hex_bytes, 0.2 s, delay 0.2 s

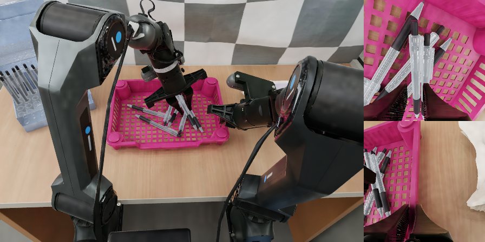R 122 537 434, -35 80 49, 93 37 6, 7. L 17 550 484, 32 94 -7, 87 -26 41, 18. Camera 581, 2 78 62, 100 -2 0

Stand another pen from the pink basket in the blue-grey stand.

800800800800800800FD38038067FB800800800D0D
